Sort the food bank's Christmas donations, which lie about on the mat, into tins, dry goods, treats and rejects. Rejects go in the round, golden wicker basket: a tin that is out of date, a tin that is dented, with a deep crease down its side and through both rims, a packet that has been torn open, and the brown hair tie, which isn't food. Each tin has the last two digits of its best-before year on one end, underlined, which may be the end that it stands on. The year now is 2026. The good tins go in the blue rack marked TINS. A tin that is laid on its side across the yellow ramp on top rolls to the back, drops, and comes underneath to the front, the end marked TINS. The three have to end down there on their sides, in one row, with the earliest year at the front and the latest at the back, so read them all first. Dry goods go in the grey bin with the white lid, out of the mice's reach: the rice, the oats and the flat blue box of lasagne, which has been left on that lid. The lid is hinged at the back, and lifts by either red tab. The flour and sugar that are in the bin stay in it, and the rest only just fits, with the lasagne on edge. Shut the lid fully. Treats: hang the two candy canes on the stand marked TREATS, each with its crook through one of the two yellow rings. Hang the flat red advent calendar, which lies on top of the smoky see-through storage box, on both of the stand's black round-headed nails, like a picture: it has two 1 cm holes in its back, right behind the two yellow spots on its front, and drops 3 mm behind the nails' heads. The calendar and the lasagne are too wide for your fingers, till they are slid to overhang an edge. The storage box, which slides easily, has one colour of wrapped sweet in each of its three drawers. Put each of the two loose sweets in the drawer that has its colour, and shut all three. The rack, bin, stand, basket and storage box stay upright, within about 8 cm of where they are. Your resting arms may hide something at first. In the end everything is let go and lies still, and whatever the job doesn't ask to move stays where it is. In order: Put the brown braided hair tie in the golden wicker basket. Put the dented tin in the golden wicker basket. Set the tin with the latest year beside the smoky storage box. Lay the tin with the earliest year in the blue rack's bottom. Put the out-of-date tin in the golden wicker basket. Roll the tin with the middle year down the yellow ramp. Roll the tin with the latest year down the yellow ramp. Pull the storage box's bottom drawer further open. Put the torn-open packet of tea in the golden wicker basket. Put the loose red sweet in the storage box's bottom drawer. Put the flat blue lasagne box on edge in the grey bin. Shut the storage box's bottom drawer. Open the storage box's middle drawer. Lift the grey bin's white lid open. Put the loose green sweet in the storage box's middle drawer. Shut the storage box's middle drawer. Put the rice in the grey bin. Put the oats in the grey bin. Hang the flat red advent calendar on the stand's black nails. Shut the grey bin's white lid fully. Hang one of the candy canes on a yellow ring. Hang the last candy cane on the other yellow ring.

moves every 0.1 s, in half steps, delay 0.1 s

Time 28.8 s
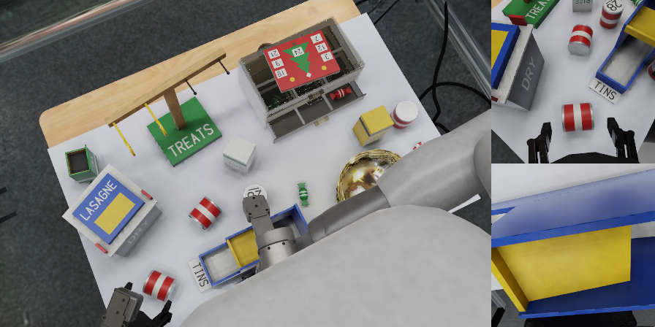C575 R511745256494599489596509527068e582650295 L457730250528571565592500461073e454638142

hold
R500500500499500502460
R500500500499500502460
R502500501500500500460
R502500501500500500460
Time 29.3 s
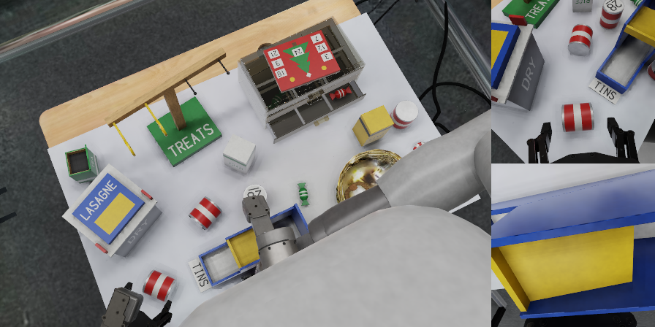C575 R510745256493599489596510527050e582650295 L457730250528571565592500461073e454638142

R502500501500500500460
R502500501500500500460
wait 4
R510454501502500501490
R518408503503500503490
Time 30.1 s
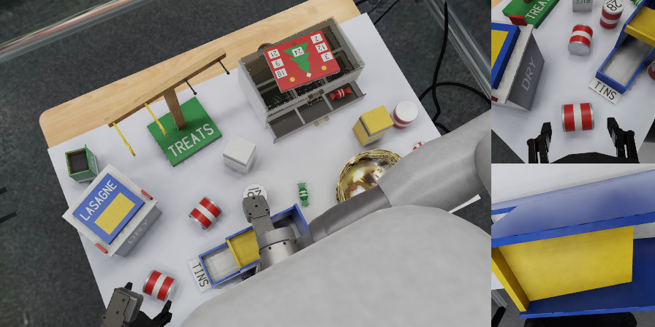C575 R511744256494599489596509527050e584649296 L457730250528571565592500461073e454638142

R533418510503498511490
R549450519505498516490
R569472519507500512490
R544480507503500509490
